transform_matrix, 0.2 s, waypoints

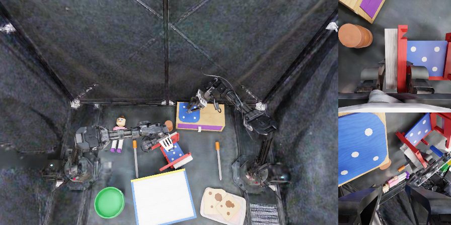R 305 -114 189, -41 61 -68, -84 3 54, 33. L 165 -4 71, 9 -14 -99, -86 -51 -1, 29. Camera -231 -23 1260, 43 1 -90, 2 -100 0
right matrix: -0.352 -0.843 -0.407 0.305 -0.790 0.035 0.612 -0.114 -0.502 0.537 -0.678 0.189; gripper: 0.033
left matrix: 0.501 -0.861 0.089 0.165 -0.850 -0.509 -0.138 -0.004 0.164 -0.006 -0.986 0.071; gripper: 0.029

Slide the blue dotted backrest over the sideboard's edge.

right matrix: -0.185 -0.956 -0.227 0.351 -0.856 0.044 0.515 -0.125 -0.482 0.289 -0.827 0.162; gripper: 0.035
left matrix: 0.501 -0.861 0.094 0.166 -0.851 -0.509 -0.128 -0.001 0.158 -0.016 -0.987 0.056; gripper: 0.000
